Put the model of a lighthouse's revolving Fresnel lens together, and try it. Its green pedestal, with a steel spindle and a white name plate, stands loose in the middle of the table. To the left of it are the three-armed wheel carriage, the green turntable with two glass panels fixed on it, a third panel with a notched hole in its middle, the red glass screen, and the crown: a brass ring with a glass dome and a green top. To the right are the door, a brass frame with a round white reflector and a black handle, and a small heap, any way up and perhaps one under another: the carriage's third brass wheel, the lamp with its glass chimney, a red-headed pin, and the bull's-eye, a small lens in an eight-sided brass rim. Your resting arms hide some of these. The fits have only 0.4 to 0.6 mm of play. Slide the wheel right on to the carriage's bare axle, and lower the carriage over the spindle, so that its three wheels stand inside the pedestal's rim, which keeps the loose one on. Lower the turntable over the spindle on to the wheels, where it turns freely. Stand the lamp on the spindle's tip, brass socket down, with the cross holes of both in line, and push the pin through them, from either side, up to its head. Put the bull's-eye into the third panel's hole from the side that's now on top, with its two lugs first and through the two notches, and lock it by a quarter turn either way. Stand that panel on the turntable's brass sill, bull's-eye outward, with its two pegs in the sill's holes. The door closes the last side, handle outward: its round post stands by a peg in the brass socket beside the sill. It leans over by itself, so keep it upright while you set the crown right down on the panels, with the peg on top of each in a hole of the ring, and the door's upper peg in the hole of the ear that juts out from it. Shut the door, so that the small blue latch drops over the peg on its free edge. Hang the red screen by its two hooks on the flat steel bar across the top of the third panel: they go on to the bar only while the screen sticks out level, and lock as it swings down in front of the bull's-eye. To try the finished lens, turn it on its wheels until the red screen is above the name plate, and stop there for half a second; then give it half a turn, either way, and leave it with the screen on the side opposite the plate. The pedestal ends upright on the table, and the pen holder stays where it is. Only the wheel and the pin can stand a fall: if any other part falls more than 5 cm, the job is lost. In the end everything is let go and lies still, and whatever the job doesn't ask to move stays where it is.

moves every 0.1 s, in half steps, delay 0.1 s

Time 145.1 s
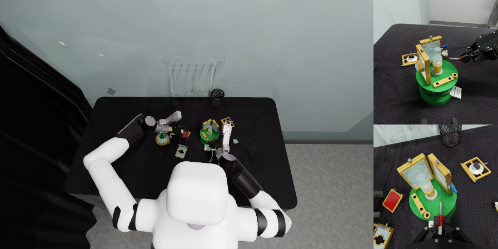C559 R533783390490562578598521496008e593761282 L497789403581558509511500401043e405719334

R476504504501508506493e457520496
R484508504498506504493
R491508509
R489506511500504502493
R489506511500504502493
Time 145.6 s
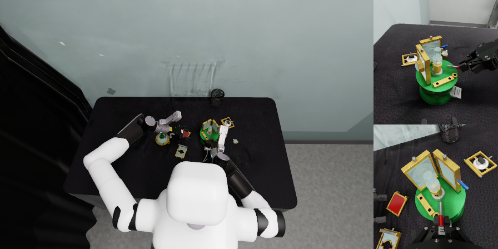C559 R528785392493562578596525489008e584765282 L497789403581558509511500401043e405719334

R487506509500504502494e470510497
R489506511500504502493e467512495
R490506505
hold
hold
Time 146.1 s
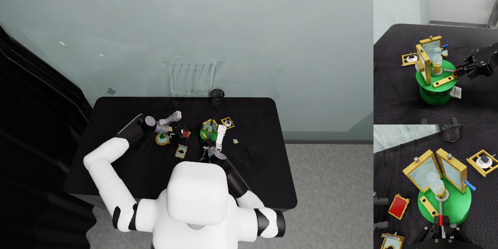C559 R526787393494562578596526487008e580767282 L497789403581558509511500401043e405719334

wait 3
R502498502
R502498502
R502496504502502500494
R502496504
R500498504e485504493
R498498504e483506494
